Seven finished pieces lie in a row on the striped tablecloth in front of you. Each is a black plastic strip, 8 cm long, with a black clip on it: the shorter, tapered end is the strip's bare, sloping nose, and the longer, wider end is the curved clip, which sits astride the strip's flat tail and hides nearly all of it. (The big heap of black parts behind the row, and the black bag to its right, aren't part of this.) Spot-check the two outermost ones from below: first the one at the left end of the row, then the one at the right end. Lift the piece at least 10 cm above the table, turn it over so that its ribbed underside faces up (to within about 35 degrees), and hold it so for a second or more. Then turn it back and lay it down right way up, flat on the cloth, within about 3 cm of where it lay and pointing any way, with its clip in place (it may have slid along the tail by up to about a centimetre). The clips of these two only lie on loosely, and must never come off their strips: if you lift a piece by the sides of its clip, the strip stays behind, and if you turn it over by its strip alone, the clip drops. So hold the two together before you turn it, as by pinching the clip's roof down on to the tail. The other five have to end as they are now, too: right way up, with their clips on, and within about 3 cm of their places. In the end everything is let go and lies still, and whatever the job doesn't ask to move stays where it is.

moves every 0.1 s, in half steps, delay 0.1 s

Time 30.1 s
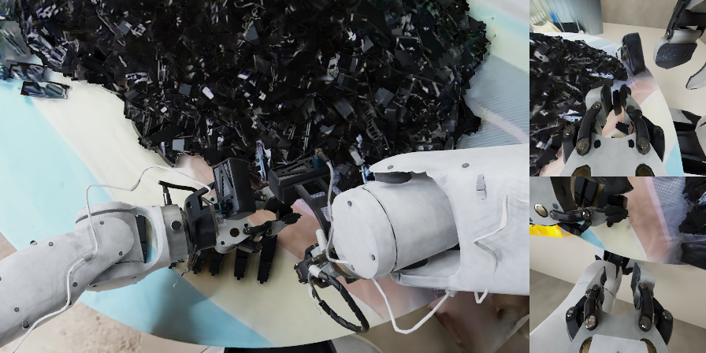C576 R514678264481598491591521536046e587566259 L508684286595521523530463412010e395633227

L498498500396478474491
L498500500398480475491
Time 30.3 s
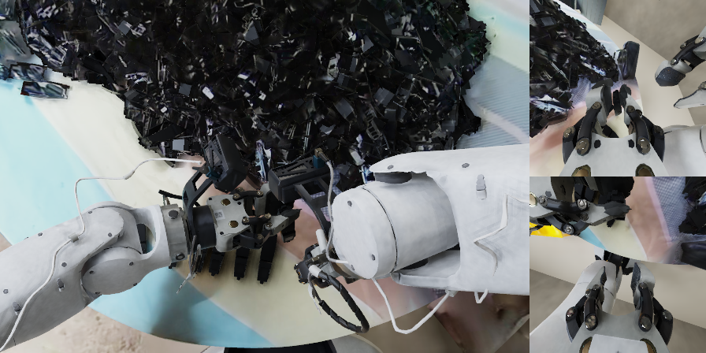C576 R514678264481598491591521536046e587566259 L508684286595520524531438428010e395633227

L498498500439488485491e499512490
R495508506 L500500498439488485491e499516488
